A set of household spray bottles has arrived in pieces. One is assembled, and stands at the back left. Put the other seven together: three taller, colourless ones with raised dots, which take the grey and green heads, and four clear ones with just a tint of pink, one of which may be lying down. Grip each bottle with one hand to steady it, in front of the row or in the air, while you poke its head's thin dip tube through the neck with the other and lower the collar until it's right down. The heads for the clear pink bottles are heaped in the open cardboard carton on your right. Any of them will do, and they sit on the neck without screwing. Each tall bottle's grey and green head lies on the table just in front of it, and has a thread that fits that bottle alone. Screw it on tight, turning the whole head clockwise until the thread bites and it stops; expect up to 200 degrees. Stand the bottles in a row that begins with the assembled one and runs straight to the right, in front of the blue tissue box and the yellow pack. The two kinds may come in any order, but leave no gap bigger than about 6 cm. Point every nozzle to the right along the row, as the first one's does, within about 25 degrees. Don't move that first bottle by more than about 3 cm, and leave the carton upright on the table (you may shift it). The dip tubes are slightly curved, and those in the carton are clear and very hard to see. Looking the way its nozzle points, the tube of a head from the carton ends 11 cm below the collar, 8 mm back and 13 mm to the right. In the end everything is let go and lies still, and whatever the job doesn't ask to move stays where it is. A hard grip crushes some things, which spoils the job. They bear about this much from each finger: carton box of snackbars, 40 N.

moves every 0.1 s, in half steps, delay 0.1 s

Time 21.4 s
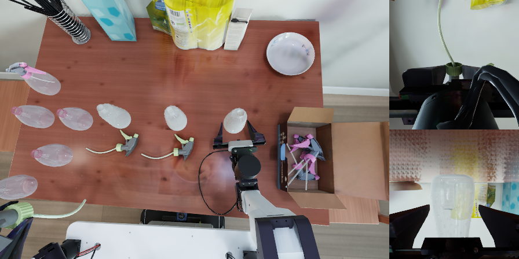C579 R524665288494529596400499493087 L442560236566509574425501566028

R499508510
R499512510
R499512510
R501506508
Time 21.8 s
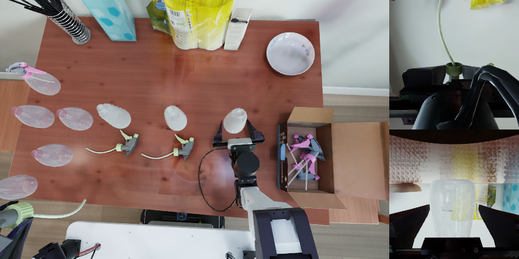C579 R524667289494529596400499494087 L442560236566509574425501566028

R502502504
hold
hold
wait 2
R500500500502500500460
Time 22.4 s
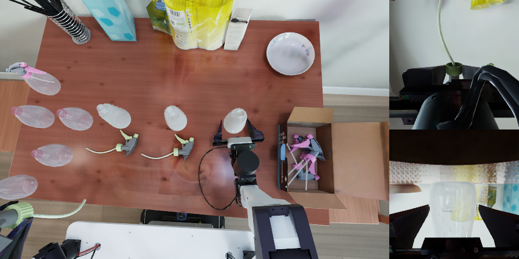C579 R524668290494528596400499494087 L442560236566509574425501566028

R500500500502500500460
R500500500500500500460
R500500500500500500460
R500500500500500500460
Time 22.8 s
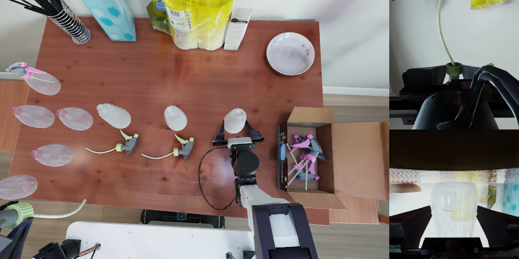C579 R524668290494528596400499494072 L442560236566509574425501566028

R500500500500500500460
R498474500
R496448498
R475440486500494500490
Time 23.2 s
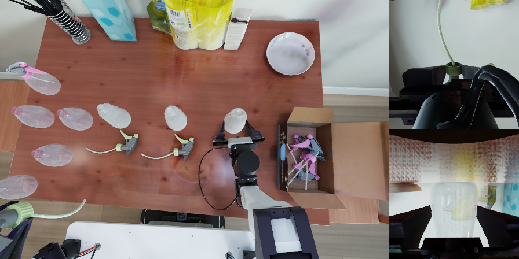C579 R524665290493527596400499493072 L442560236566509574425501566028

R456454470498488500490
R462476475496490500490
R458480474498490500490
R449480465498488500490
